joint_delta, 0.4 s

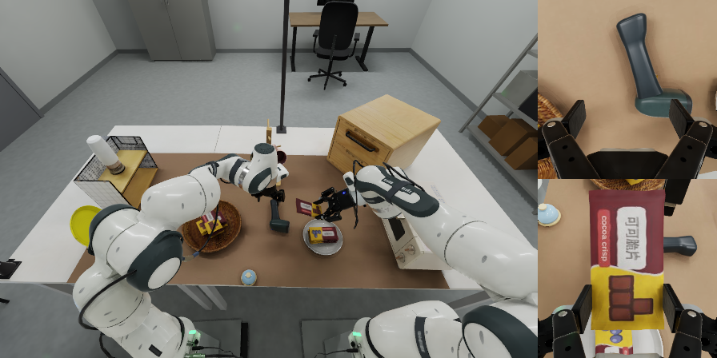R joints 12 -23 -4 -147 54 122 -110, 408 -172 193, 4 73 -69, 100 -4 3, 66. L joints -32 10 -7 -111 0 124 -22, 493 29 128, 3 -3 -100, -26 -97 2, 87. Camera -81 17 964, 65 1 -76, 1 -100 -1

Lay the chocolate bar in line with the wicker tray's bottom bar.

R494517550536398514599460 L525383501419450468707501
